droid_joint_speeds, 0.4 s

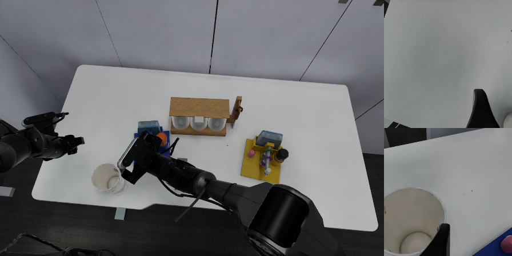R joints 60 136 -86 -13 -14 6, 298 227 184, 37 76 -54, 91 -41 5, 89. L joints 23 94 -41 -4 20 3, 297 422 180, 29 12 -95, 37 -93 0, 36. Camera 83 24 858, 42 4 -91, 9 -100 0

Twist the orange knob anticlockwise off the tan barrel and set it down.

[-0.17, -0.03, -0.33, 0.57, 0.79, -0.56, 0.21, 0.00, 0.00, 0.00, 0.00, 0.00, 0.00, 0.64]
